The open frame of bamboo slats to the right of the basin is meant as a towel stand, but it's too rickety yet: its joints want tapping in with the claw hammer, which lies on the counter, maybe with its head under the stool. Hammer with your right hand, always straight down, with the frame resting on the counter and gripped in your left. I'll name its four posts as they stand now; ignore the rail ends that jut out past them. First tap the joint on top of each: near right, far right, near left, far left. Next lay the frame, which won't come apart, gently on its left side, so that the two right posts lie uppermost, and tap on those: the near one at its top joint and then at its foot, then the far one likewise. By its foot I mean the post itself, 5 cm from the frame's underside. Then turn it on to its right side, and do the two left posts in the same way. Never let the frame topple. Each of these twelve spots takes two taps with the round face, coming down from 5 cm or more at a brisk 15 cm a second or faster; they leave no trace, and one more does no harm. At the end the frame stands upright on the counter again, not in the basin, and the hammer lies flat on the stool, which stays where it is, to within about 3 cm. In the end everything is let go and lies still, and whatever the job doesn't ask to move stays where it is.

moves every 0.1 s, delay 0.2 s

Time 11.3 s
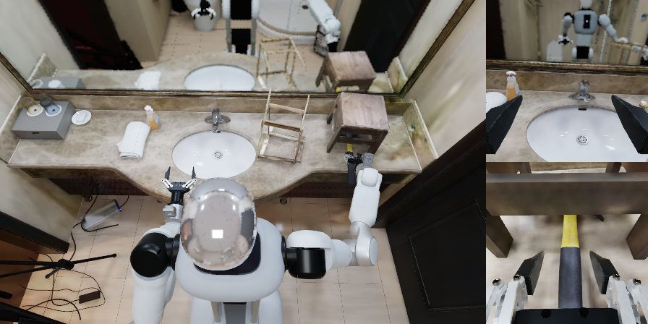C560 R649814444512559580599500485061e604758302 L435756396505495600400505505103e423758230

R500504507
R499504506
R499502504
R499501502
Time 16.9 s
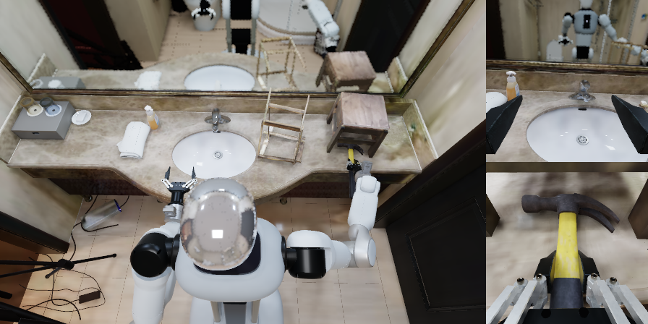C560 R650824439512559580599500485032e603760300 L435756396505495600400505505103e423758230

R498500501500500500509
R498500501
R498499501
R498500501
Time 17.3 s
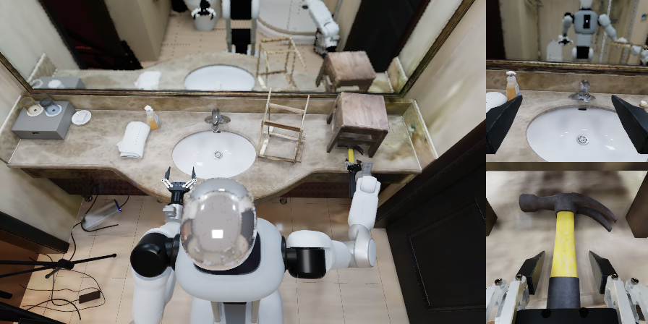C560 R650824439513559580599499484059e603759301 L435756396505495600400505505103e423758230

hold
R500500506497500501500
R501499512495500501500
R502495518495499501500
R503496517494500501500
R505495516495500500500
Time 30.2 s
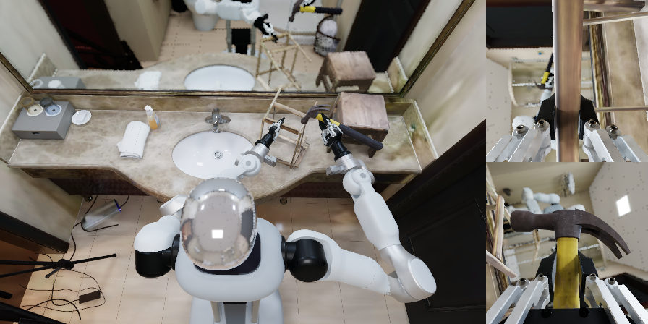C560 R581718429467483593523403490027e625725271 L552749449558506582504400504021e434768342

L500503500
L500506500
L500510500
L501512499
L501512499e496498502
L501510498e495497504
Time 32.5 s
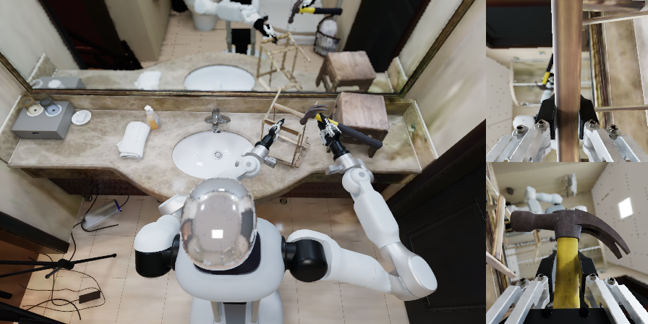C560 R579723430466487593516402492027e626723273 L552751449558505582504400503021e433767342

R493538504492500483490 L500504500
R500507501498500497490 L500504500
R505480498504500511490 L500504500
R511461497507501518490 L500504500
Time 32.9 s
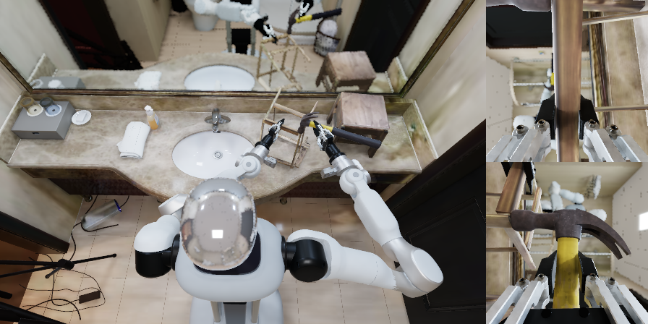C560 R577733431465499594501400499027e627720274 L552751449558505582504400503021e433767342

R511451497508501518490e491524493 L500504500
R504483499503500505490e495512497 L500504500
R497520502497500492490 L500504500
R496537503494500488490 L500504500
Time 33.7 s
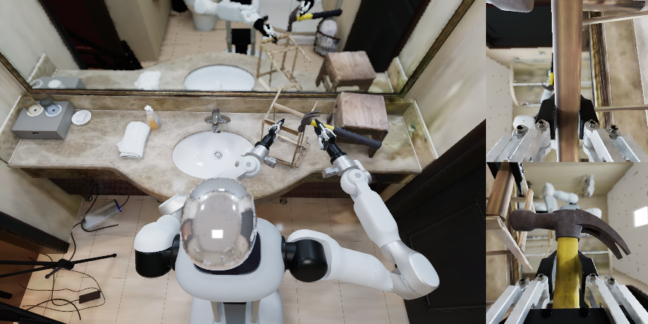C560 R578733431466499594500400499027e626722273 L552751449558505582504400503021e433767342

R511461497507501518490 L500504500
R512451498508501518490 L500504500
R512466511505500510490e497512509 L500504500
R515487525e502504523 L500504500
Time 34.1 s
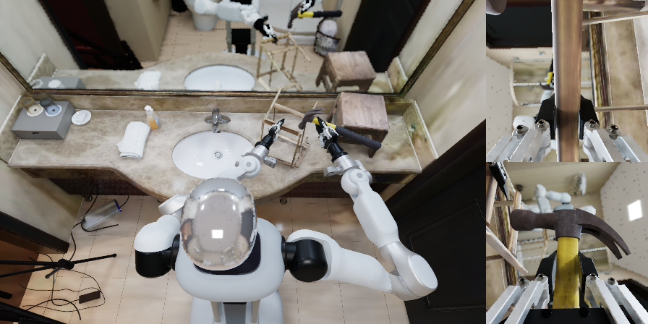C560 R580721430467485593521403492027e625724274 L552751449558505582504400503021e433767342

R519496532 L500504500
R518496533 L500504500
R518498533 L500504500
R518500533 L500504500
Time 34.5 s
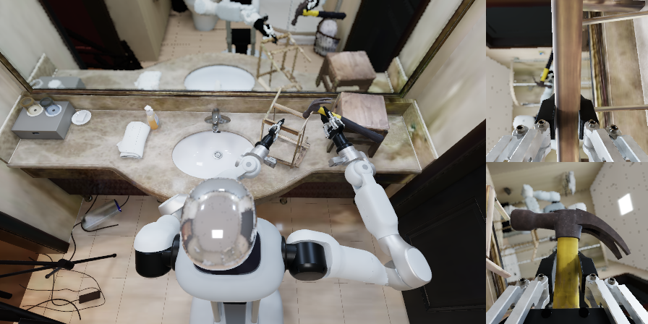C560 R585718441467484593523403491027e625728282 L552751449558505582504400503021e433767342

R518502533 L500504500
R518503532 L500504500
R509516521499501495490 L500504500
R500529509496501490490 L500504500
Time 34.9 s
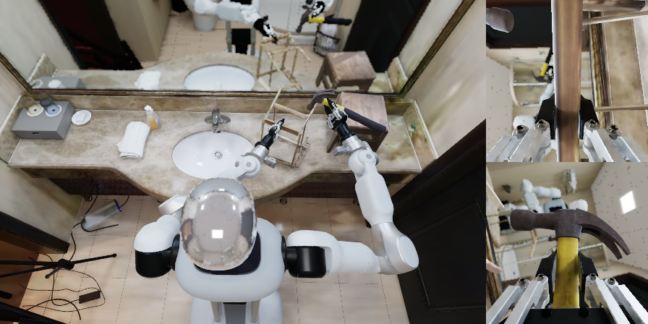C560 R592720453467484593523403491027e623734292 L552751449558505582504400503021e433767342

R496534503494500489490 L500504500
R496534503493500486490 L500504500
R496533504493501483490 L500504500
R501503502499501497490 L500504500
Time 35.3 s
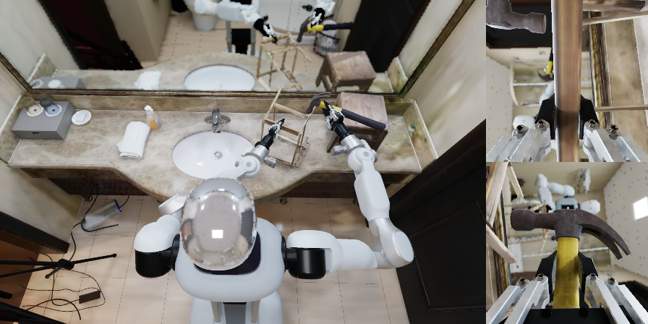C560 R591734455465496594506400498027e622735295 L552751449558505582504400503021e433767342

R505477498505500512490 L500504500
R510460497507500518490e494512498 L500504500
R511452497507501518490e494512500 L500504500
R505484499503501505490 L500504500
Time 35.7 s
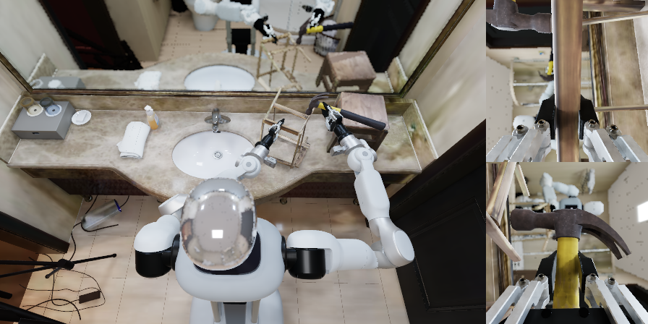C560 R591728455466490593514401495027e622735296 L552751449558505582504400503021e433767342

R497520501497500492490 L500504500
R495538503494500489490 L500504500
R495536503493500486490 L500504500
R495534504492500483490 L500504500
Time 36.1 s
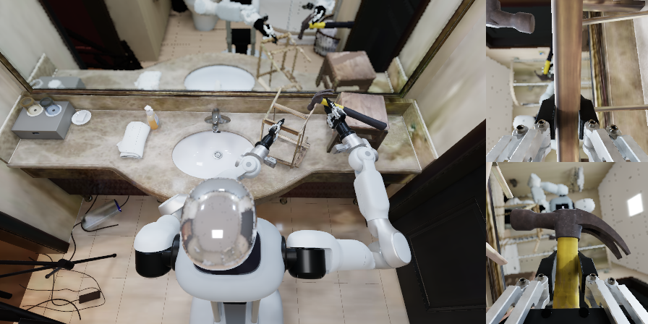C560 R591730455466491594511401495027e621737296 L552751449558505582504400503021e433767342

R501503501499500497490 L500504500
R506477498505500512490 L500504500
R510460497507501518490 L500504500
R511452497507501518490 L500504500
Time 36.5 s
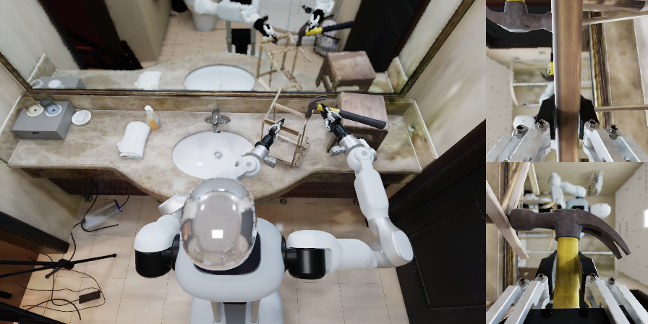C560 R591732456465494593508400497027e621736296 L552751449558505582504400503021e433767342

R506468498505500510490e495509501 L500504500
R502490500502500502490e496507501 L500504500
R500502500 L500504500
R501502500 L500504500
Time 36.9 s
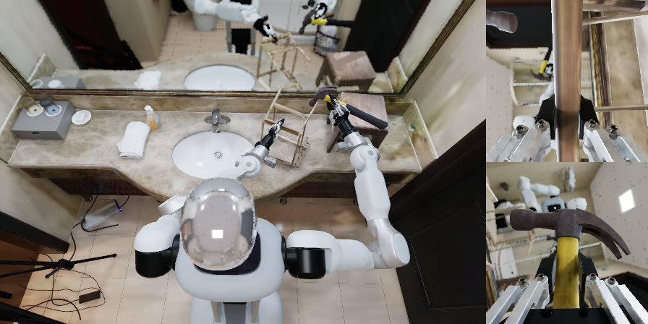C560 R593719455467483593523403490027e620738296 L552751449558505582504400503021e433767342

L500504500
L500504500
L500504500
L500504500
R487497500500498500490 L500504500
R474495501500496499490 L500504500
R464492500500494499490 L500504500
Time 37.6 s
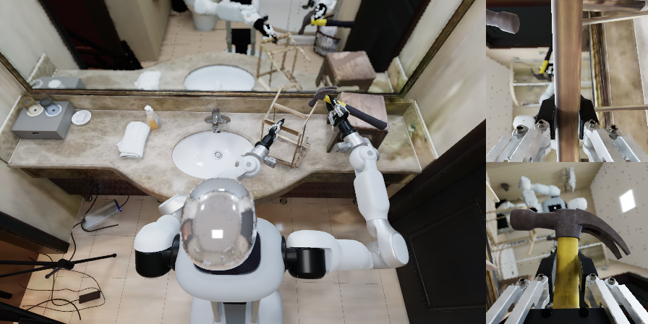C560 R592720455467484593523403491027e619739296 L552751449558505582504400503021e433767342

R464493500500494499490 L500504500
R465493500500494499490 L500504500
R465494501500494499490 L500504500
R465494501500494499490 L500504500
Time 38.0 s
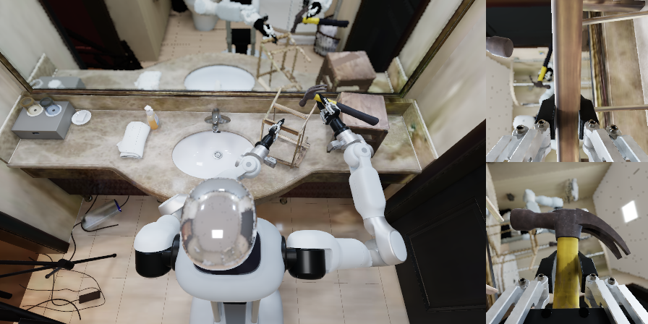C560 R577718455458485590521403494027e618740299 L552751449558505582504400503021e433767342

R464495500500494499490 L500504500
R464496500501494499490 L500504500
R464497500500494499490e491511512 L500504500
R464499500500494500490 L500504500
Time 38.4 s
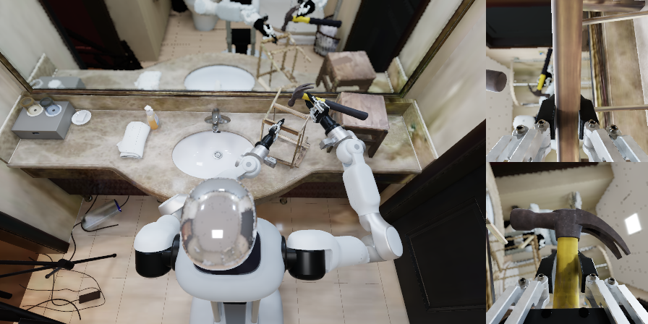C560 R566716455452486587520402495027e617742303 L552751449558505582504400503021e433767342

R464497500501494500490 L500504500
R463499500500494499490 L500504500
R463500499500494499490 L500504500
R463499499500494499490 L500504500
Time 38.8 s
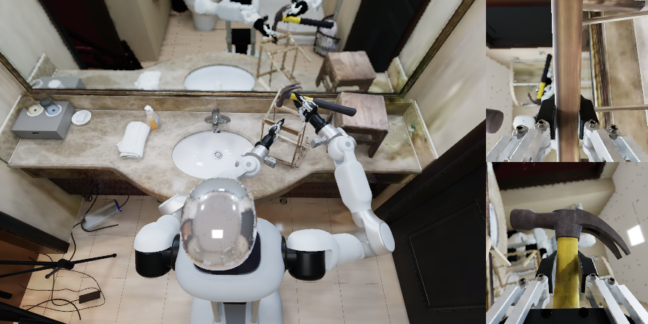C560 R552717455445487583519402497027e613745308 L552751449558505582504400503021e433767342

R463500500500494499490 L500504500
R474514500500496494490 L500504500
R485529499500498489490 L500504500
R492536500498499487490 L500504500
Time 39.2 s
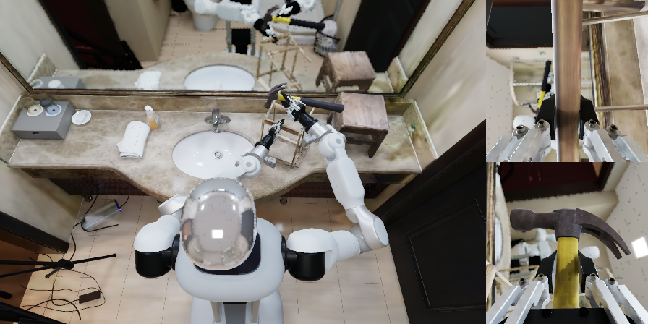C560 R540719455439490579515401498027e611746312 L552751449558505582504400503021e433767342

R492536500498499485490 L500504500
R491535501498500482490e500498503 L500504500
R497505500500500498490 L500504500
R502481499500500513490 L500504500
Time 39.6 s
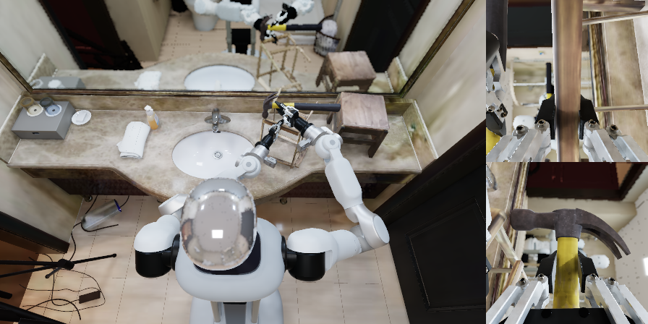C560 R538732455439504579493400500027e611746312 L552751449558505582504400503021e433767342

R507462499501500519490 L500504500
R509449500502500520490 L500504500
R503483500502500506490 L500504500
R495520500501500491490 L500504500
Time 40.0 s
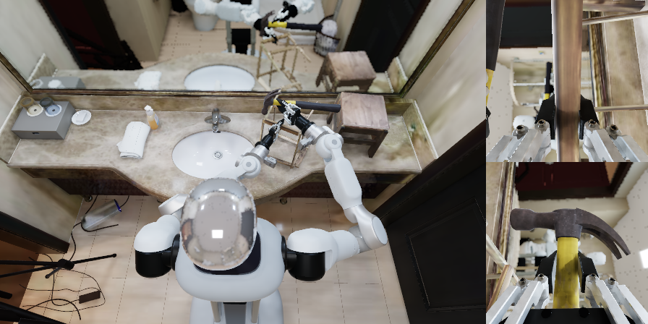C560 R540719455439490579516401500027e610747312 L552751449558505582504400503021e433767342

R491538500498499487490 L500504500
R491537500497500485490 L500504500
R491536500498500482490 L500504500
R496503499500499498490e497504501 L500504500
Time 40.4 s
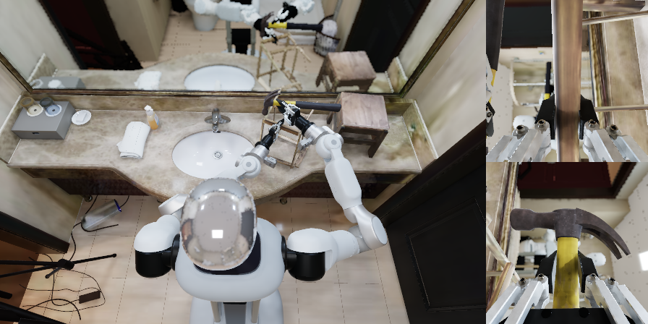C560 R538731455439502579496400500027e610747312 L552751449558505582504400503021e433767342

R503481499500499513490e493510498 L500504500
R507462500501500520490 L500504500
R508450500502501520490 L500504500
R512467511502503512490 L500504500
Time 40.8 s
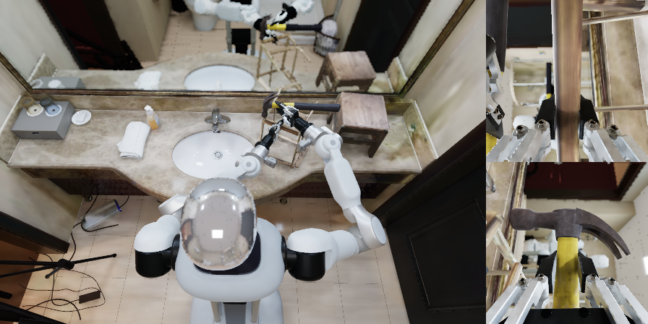C560 R539722455439493579512401500027e609748313 L552751449558505582504400503021e433767342

R515487521502504505490 L500504500
R518498527501505503490 L500504500
R517498527501505503490 L500504500
R517501527500505503490 L500504500
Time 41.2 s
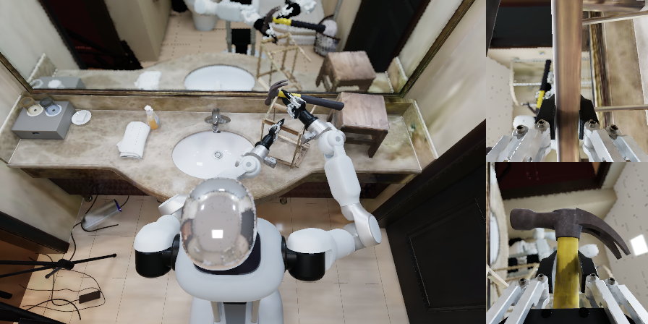C560 R545716462444486582520402497027e606750317 L552751449558505582504400503021e433767342

R517504527500505503490 L500504500
R516506527501505503490 L500504500
R515508527501505503490 L500504500
R505520516499503496490 L500504500
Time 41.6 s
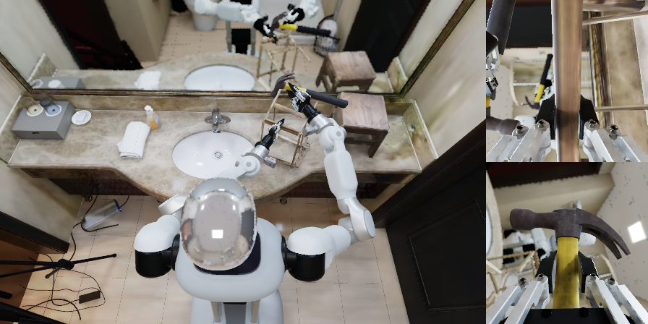C560 R554718474452483586524403494027e603750322 L552751449558505582504400503021e433767342

R495531506497501489490 L500504500
R491534501496499487490 L500504500
R491534501496499485490 L500504500
R491534502496500482490e501497502 L500504500
